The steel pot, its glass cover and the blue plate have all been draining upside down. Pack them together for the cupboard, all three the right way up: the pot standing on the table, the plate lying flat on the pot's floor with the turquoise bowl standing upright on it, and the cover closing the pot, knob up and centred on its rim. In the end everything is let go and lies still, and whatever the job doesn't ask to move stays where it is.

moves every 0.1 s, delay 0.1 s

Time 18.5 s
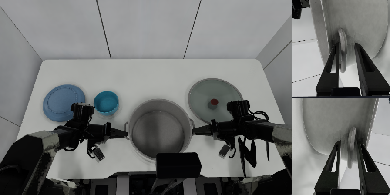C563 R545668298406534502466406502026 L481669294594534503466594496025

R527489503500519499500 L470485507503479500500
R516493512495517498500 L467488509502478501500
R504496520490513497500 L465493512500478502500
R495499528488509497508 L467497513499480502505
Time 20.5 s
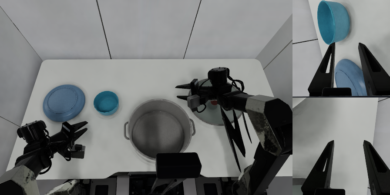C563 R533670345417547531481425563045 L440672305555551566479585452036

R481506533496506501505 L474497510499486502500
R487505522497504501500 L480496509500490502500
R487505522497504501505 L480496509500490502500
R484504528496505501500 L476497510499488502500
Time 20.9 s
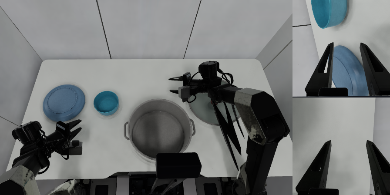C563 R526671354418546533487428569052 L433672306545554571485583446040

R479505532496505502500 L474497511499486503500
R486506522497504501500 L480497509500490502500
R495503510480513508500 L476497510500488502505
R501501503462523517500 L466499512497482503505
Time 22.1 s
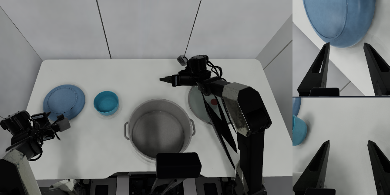C563 R519674363420547536559563550055 L399677315488571570521571432051

R503498502476515511500 L475498510498487502500
R503498501487509506500 L485497507500493501500
R503499501489507505500 L487497506501494501500
R503499502487509506500 L485496506500492502500
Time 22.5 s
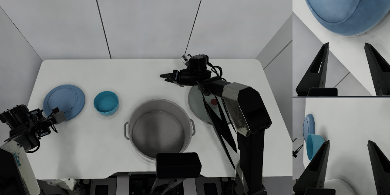C563 R519673363419547536556581519055 L392678317478573565529568433053

R503499501488508505500 L484495506500493502500
R503498501490507504500 L487495506501494501500
R503499501491506504500 L487496505501494501500
R503499501491506504500 L488496505501494501500
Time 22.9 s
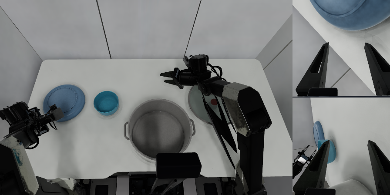C563 R519673363419547536549587496055 L388679318471574561533567434053

R503499502491506504500 L487496505501494501500
R503499502493506503500 L488496504501495501500
R503499501497503501500 L491495503501496501500
R503500501 L494495503502497500500
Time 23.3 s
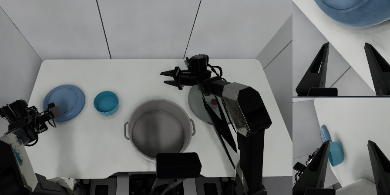C563 R518673363419547536543588482055 L385679319468575558536566434053

R503500501 L495494503502498500500
R503499501 L495494503
R503499501 L495494503502498501500
R504499502 L495494503503498501500
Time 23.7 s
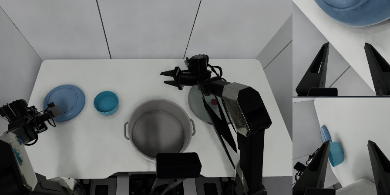C563 R518673363419547536543588482055 L385679319468575557537566434053

R503499501 L496496502
L498497501
L499498500
hold
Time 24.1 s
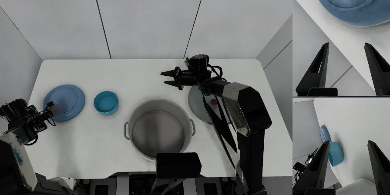C563 R519673363420547536543588481055 L384678320467574558537567436053

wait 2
L501510506500502500500
L504520511500503500500
L511523514498505499500
L516518516497507499500
L520509523498509500500
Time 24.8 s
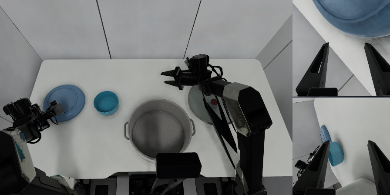C563 R519673363420547536543588481055 L386683324468573560534568435053

L523504528499510500500
L520503524499508500500
L520503523499508500500
L523504526499509499500
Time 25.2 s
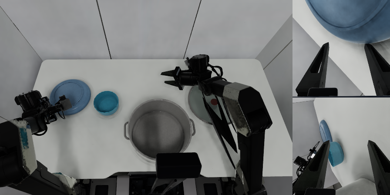C563 R519673363420547536543588481055 L393683334475573563527568432053

L521503523499508499500
L521504523499507500500
L524504526499508500500
L521504523499507500500
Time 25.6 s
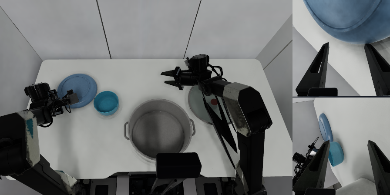C563 R519673363420547536543588481055 L400683343481573566520569430053

L521504523498507499500
L523504526498507499500
L520503523499506500500
L521505523499506500500
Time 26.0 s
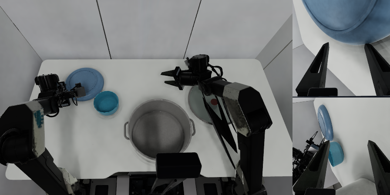C563 R519673363420547536543588481055 L407683353487573567514568428053

L523505526499507500500
L521504522499506500500
L509492508498503500500
L499479497498500500500
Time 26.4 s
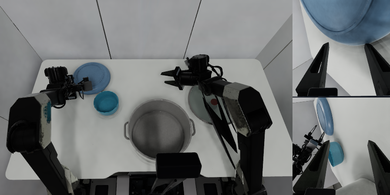C563 R519673363420547536543588481056 L414683361492574567509568427053

L487464506501497500500
L477455516502496500500
L477477518502496501500
L484502514
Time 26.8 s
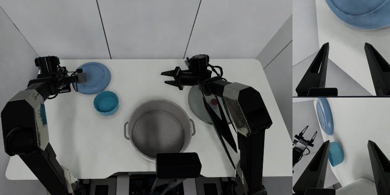C563 R519673363420547536543588481056 L409670364489573567512568428053

L491521507497499500500
L493518506
L494511506499499500500
L495508505
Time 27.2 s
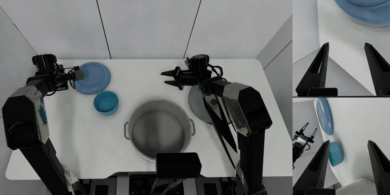C563 R519673363420547536543588481056 L405674367488574566514567427053

L496508505
L496508504500499500500
L496508504
L496508504
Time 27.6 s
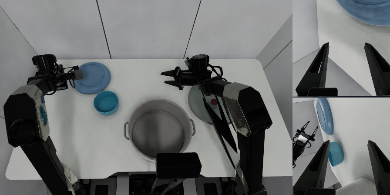C563 R519673363420547536543588481056 L403676369487573567514568428053

L497507502
L499504501
hold
hold
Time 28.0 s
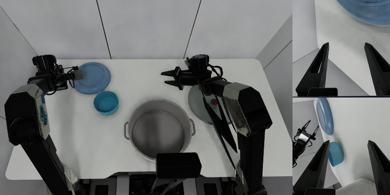C563 R519673363420547536543588481056 L402678370487574566515568428053

hold
L506511501
L511522502500502500500
L517524502498504500500
L522518504497505500500
L530508510499507500500
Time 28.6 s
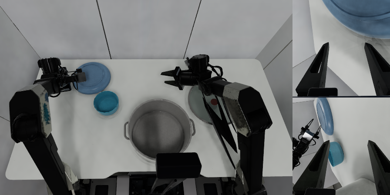C563 R519673363420547536543588481056 L405683371488574567513568428053

L536503513500508500500
L529502510500507500500
L530502506499507500500
L535502505499508500500
